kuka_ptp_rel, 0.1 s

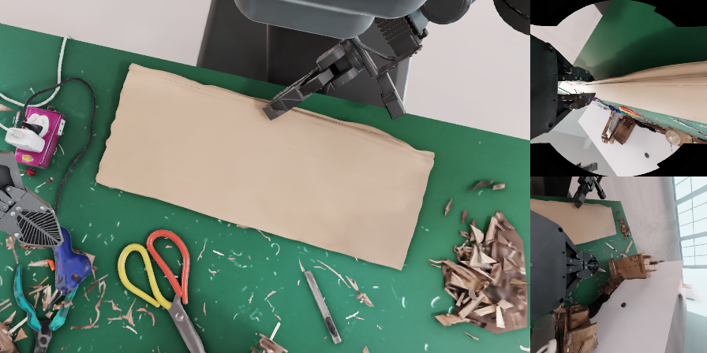R joints -26 -119 48 -138 -74 -1 26, 350 -220 328, 37 69 -62, 88 -47 0, 0. L joints 61 22 -24 -113 88 13 -15, 50 -23 40, 60 -68 -41, 54 -3 84, 25. Camera 349 33 983, -19 -4 -98, -23 97 0

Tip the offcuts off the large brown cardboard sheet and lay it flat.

L: PTP_REL {A1 1.38, A2 0.31, A3 -0.05, A4 0.55, A5 -1.04, A6 -0.66, A7 -1.96}
L: GRIP(25.3)
